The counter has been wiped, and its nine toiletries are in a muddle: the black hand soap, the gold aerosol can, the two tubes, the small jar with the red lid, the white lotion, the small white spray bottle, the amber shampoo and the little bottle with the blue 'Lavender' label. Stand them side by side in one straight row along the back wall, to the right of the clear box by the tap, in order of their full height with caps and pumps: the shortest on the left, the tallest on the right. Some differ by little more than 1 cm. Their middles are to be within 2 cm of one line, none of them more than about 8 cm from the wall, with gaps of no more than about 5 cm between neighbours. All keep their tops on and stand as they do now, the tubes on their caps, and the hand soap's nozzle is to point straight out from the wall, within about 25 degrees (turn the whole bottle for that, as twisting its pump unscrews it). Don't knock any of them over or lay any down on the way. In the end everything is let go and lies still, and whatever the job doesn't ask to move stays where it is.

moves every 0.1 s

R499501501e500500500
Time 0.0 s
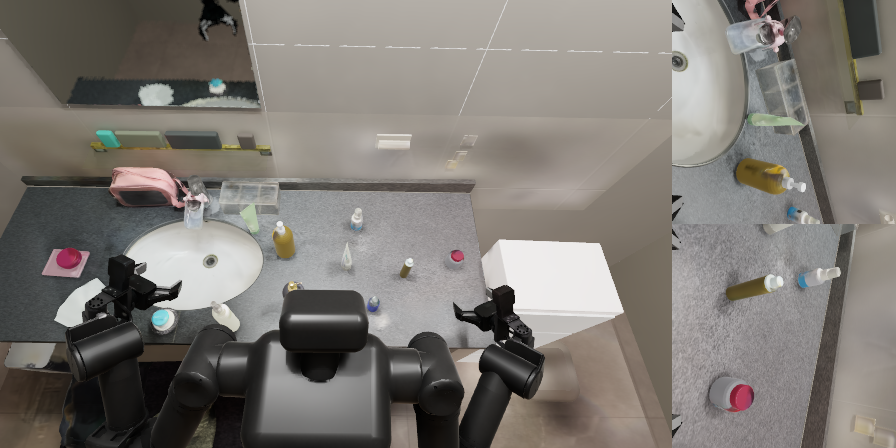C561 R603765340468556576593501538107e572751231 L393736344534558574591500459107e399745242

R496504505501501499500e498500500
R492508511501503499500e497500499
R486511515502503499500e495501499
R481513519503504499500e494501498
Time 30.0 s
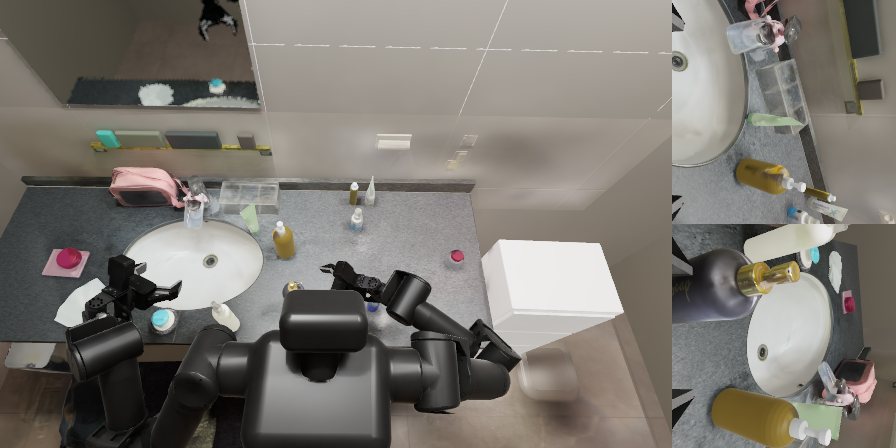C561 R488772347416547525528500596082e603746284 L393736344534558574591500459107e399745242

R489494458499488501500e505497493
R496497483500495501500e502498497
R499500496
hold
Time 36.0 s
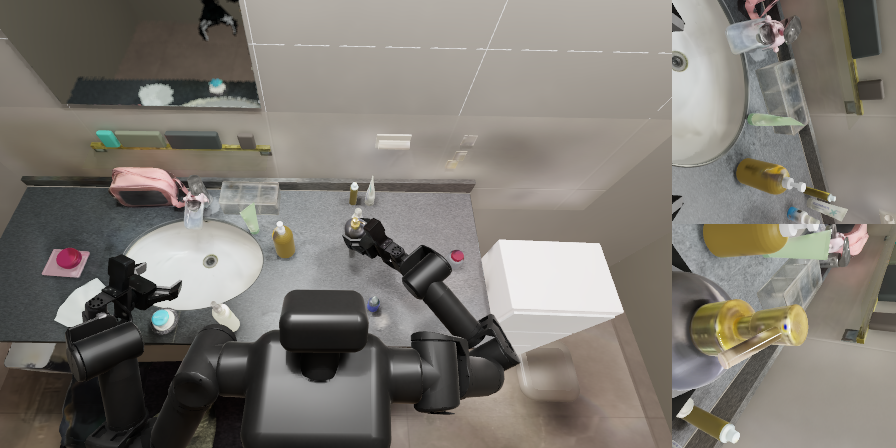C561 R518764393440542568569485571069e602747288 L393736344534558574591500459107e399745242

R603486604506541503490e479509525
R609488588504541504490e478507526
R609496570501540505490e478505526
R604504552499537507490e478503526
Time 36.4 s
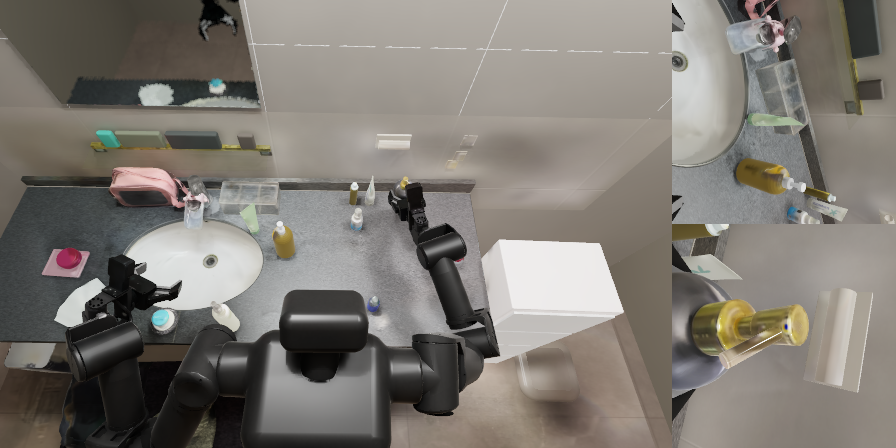C561 R568761432493535593598488512069e592750299 L393736344534558574591500459107e399745242

R594512535497534508490e479502524
R581519521495530508490e480500522
R563522510494525507490e482499519
R547523504494520506490e486498516
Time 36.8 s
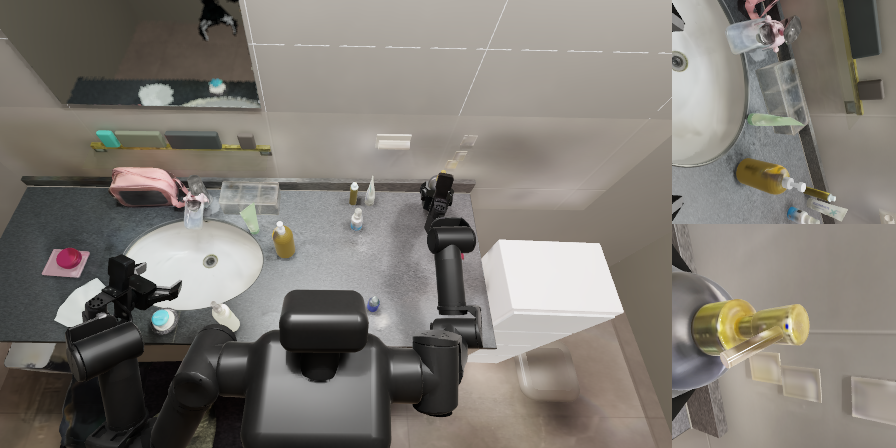C561 R598769439526543587596498472069e584751307 L393736344534558574591500459107e399745242

R531519501495514505490e490498512
R517511500497508503490e494499507
R507503500499503501490e498499503
R503500500
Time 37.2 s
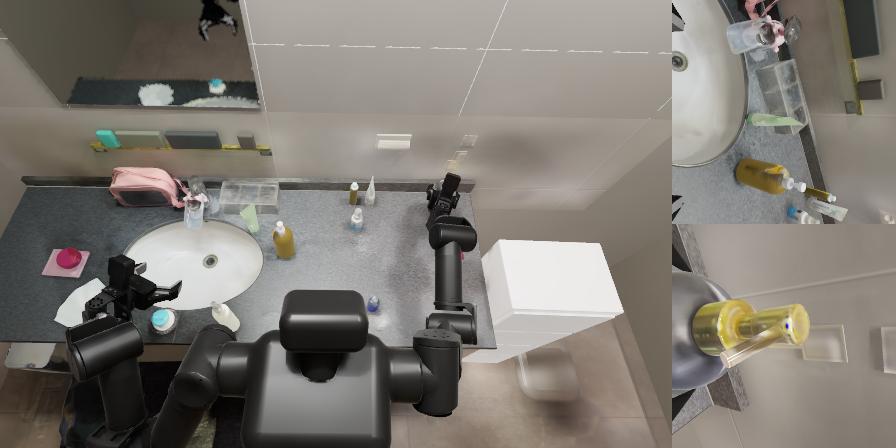C561 R604774439533547582593500463069e582750310 L393736344534558574591500459107e399745242

R502500500
hold
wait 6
R502503504
R503505508
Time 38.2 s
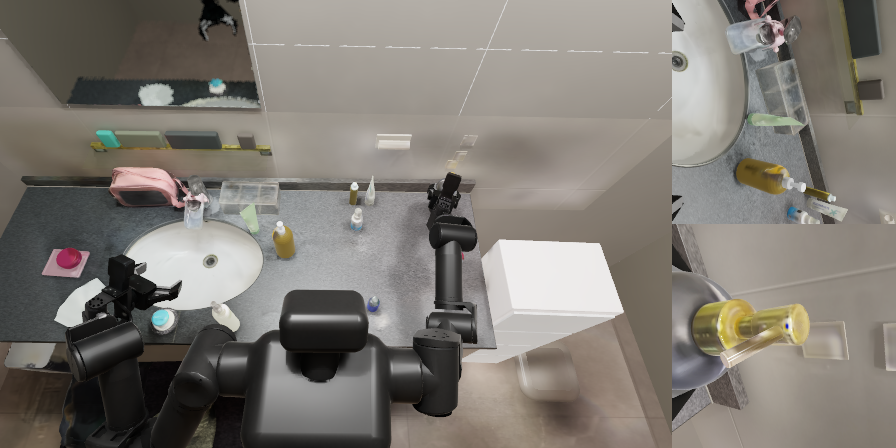C561 R605774440533547582593500462069e582750311 L393736344534558574591500459107e399745242

R503506510
R502506511
R502507510
R502506510
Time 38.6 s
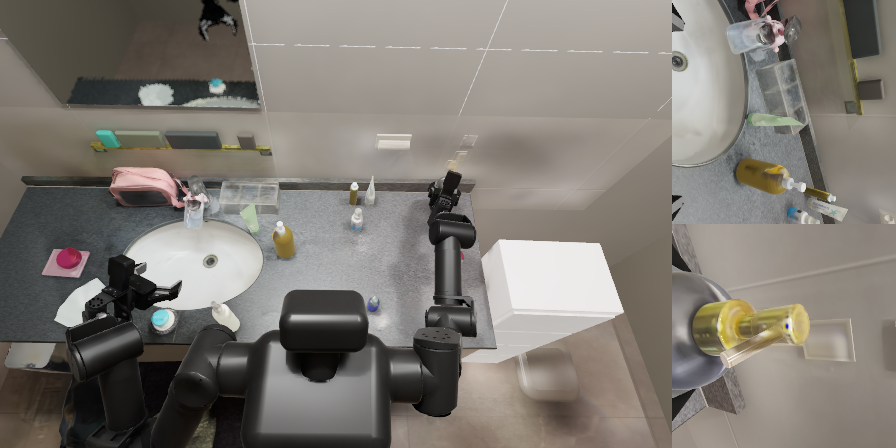C561 R607777444533547582593500462069e581748314 L393736344534558574591500459107e399745242

R502506510
R502506511
R502507511
R502508510
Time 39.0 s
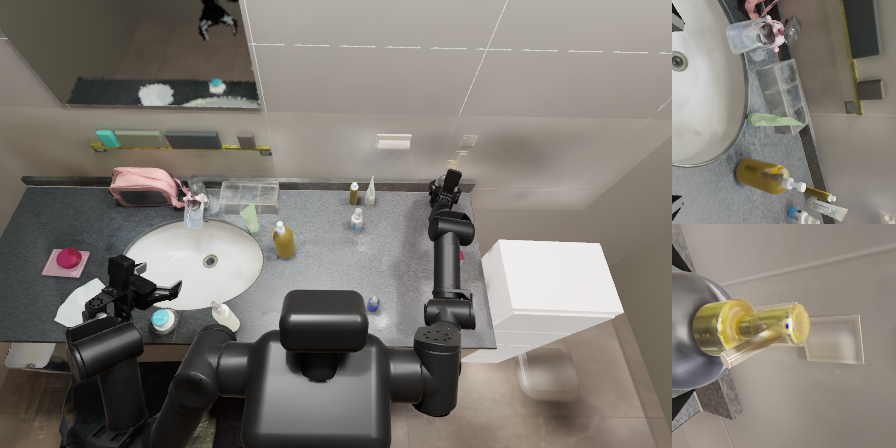C561 R609780448533547582593500462069e580745319 L393736344534558574591500459107e399745242

R501508508
R500508507
R499506505
R499504503
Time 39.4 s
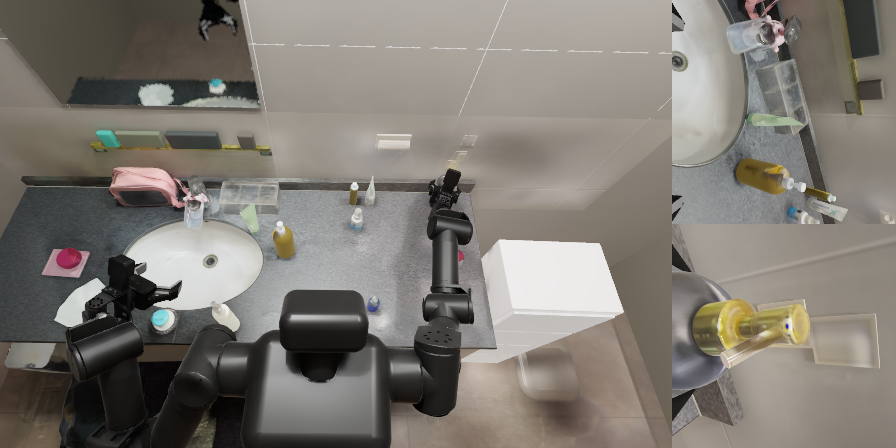C561 R609783450533547582593500462069e579743321 L393736344534558574591500459107e399745242

R499501501500500501508
R498500501
R498500500500499500514e505498499
R498500500500499500514e505498499
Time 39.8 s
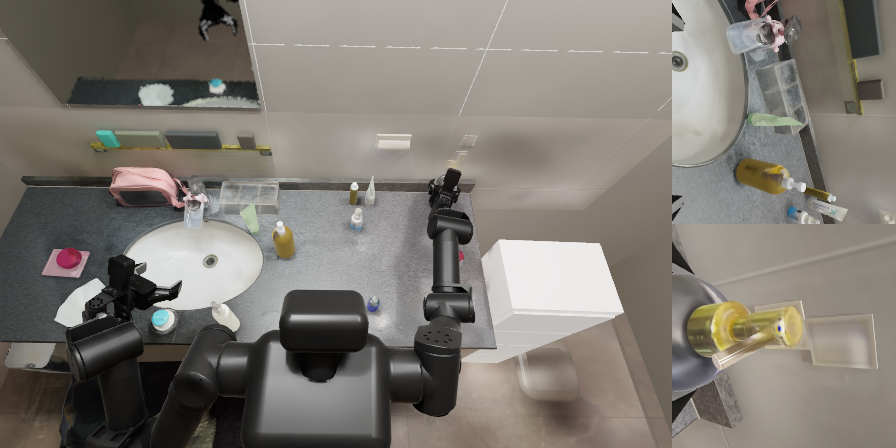C561 R609782451533547582593501463076e580743321 L393736344534558574591500459107e399745242

R499500496500500499510
R495500492
R493496485
R492492480
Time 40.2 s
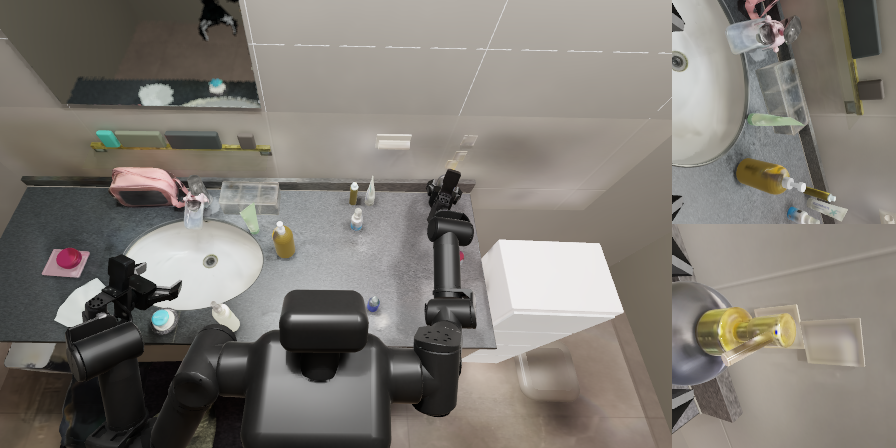C561 R608780448534546582593500462082e581745318 L393736344534558574591500459107e399745242

R490487473
R487484468
R487485470
R488488474
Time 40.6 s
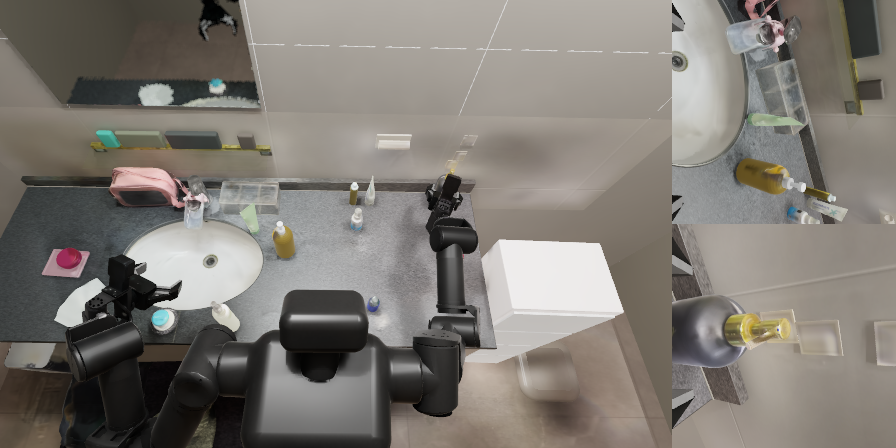C561 R604772437534546582592500462082e583751308 L393736344534558574591500459107e399745242

R490493482499499501475
R492497488499499501475
R494501494499499501483
R495504497
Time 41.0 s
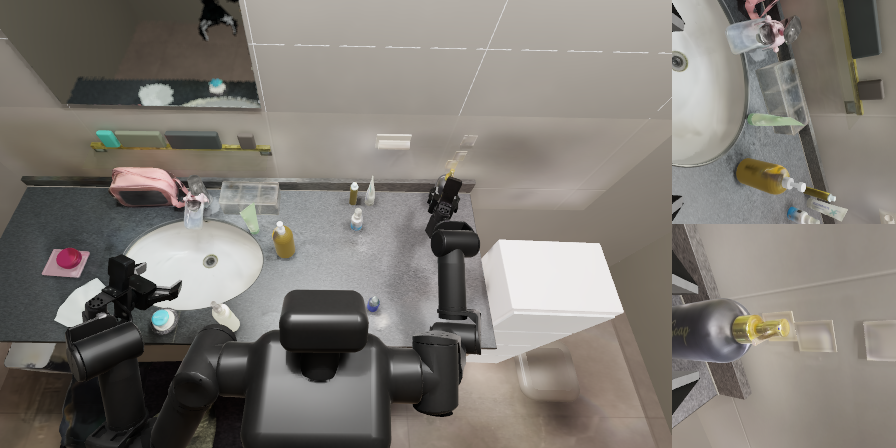C561 R603769432534546582592500461058e584752304 L393736344534558574591500459107e399745242

R496505498
R495505499
R495504499
R495504499
R497503499
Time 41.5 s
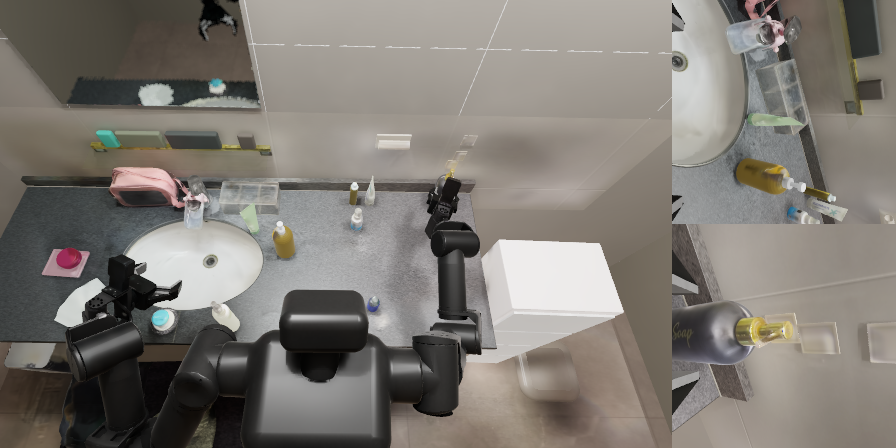C561 R602769432533547582592501462058e584752304 L393736344534558574591500459107e399745242

R498502499
hold
hold
hold
R479508498499494499500e498503496
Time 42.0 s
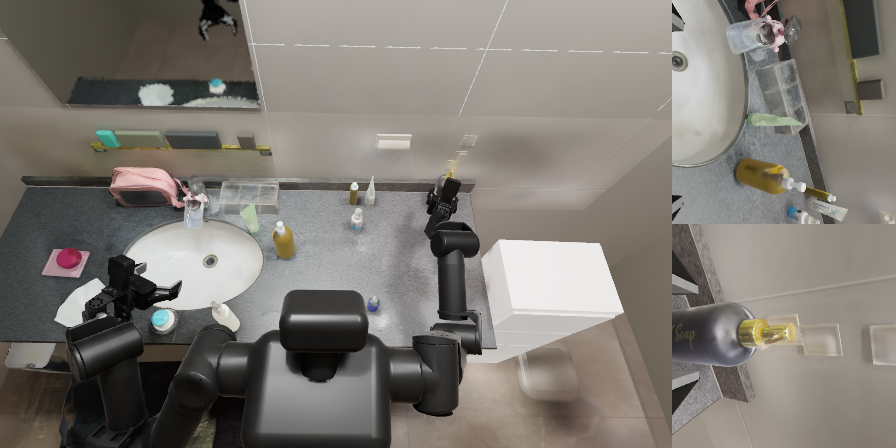C561 R602770432533547582593501462058e584752304 L393736344534558574591500459107e399745242

R426527489497481497500e489512485
R366548471494467497500e479521472
R402536475495477500500e484515480
R398532461495476502500e484514476
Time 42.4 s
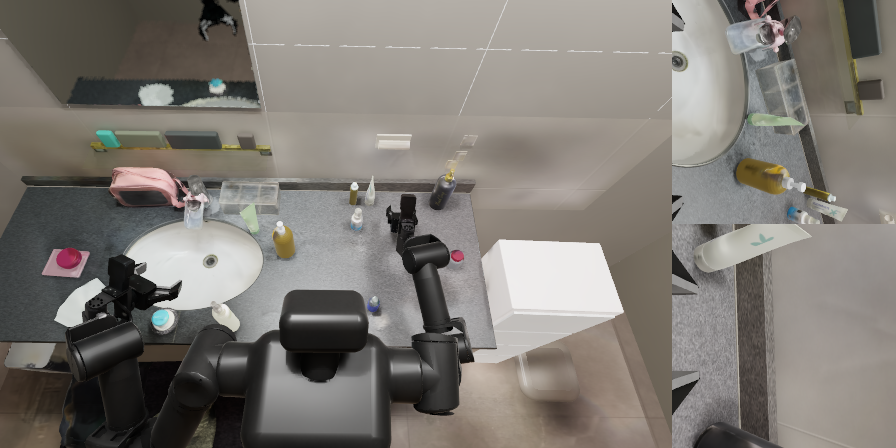C561 R561783423504551586600497498058e578759295 L393736344534558574591500459107e399745242

R380527447496470502500e481515471
R392526446495474504500e482513473
R456509475498490502500e493505488
R492501495
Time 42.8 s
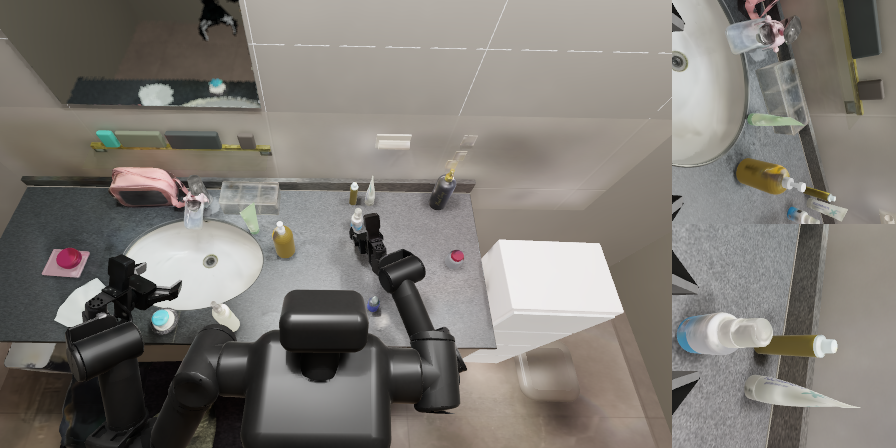C561 R529791409480555581597500524058e573762288 L393736344534558574591500459107e399745242

hold
hold
hold
R499502505
R498505509
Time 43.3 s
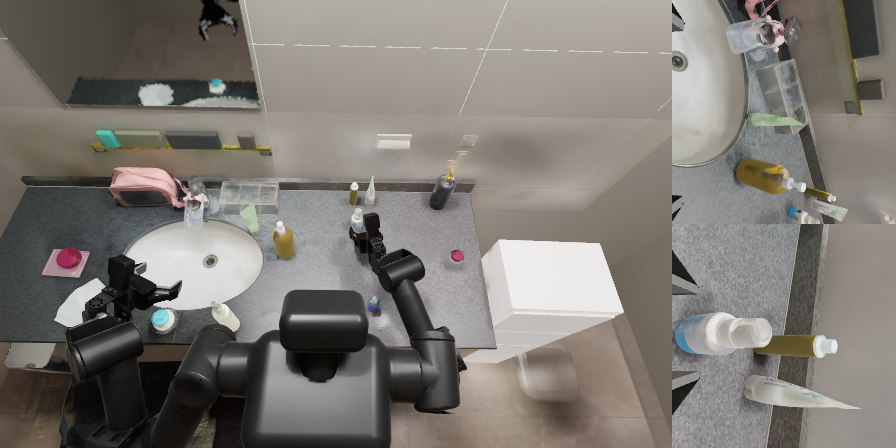C561 R529791409480555581597500524058e573762288 L393736344534558574591500459107e399745242

R497507510
R497507510
R497507510e505496511
R498507511e506495512
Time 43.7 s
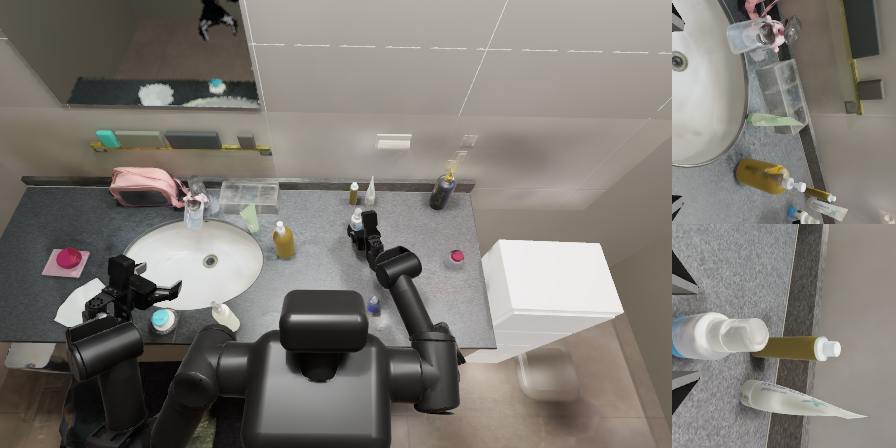C561 R527794413480555581597501524058e572761292 L393736344534558574591500459107e399745242

R500507511
R498507510
R497506511
R497506511
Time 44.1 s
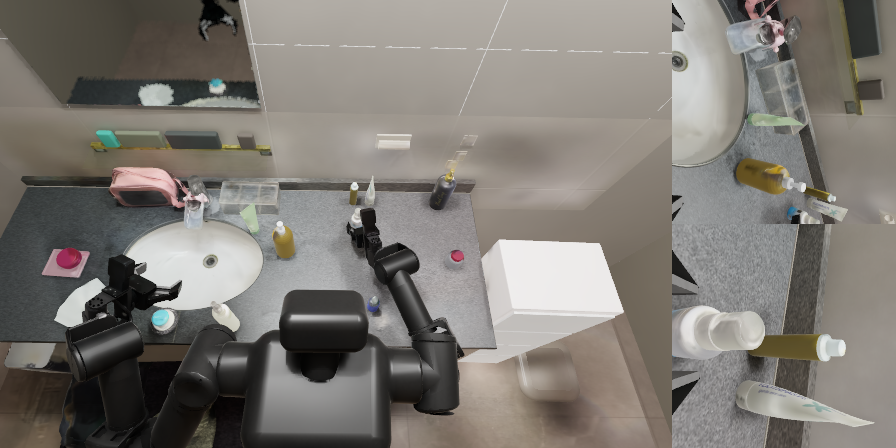C561 R527797417480555581597500524058e572761296 L393736344534558574591500459107e399745242

R497506511
R497506510e503495512
R498504506e506495509
R501503506
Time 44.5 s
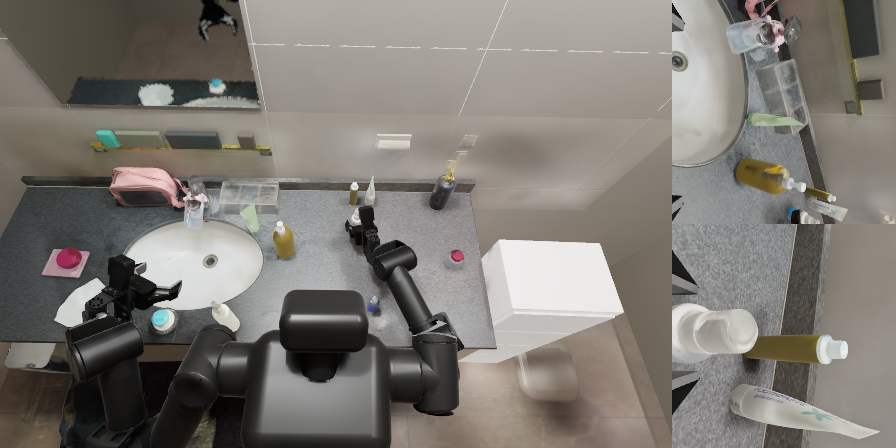C561 R526799421480555581597500524058e572759300 L393736344534558574591500459107e399745242

R499504507
R498503507500500500492
R498502505500500500492
R499501503501500500473
